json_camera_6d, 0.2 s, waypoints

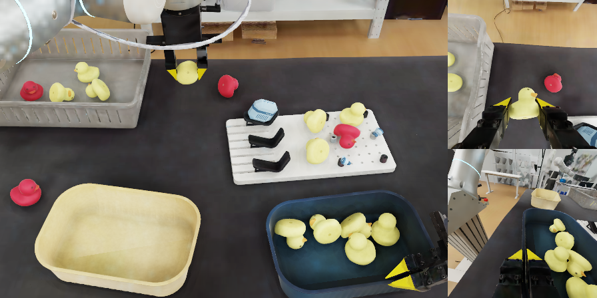R 248 189 671, -76 46 46, -13 -80 58, 5. L -72 -150 934, 1 56 83, 100 -4 1, 40. Camera 683, -1 -67 -75
{"right": {"position": [0.248, 0.189, 0.671], "rotation": [-0.636, -0.381, -0.671, -0.135, -0.802, 0.582], "gripper": 0.005}, "left": {"position": [-0.072, -0.150, 0.934], "rotation": [-0.035, -0.825, 0.564, 0.999, -0.036, 0.009], "gripper": 0.040}}

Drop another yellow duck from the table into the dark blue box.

{"right": {"position": [0.248, 0.189, 0.671], "rotation": [-0.636, -0.380, -0.672, -0.135, -0.802, 0.581], "gripper": 0.000}, "left": {"position": [-0.072, -0.154, 0.930], "rotation": [-0.033, -0.827, 0.561, 0.999, -0.035, 0.008], "gripper": 0.000}}
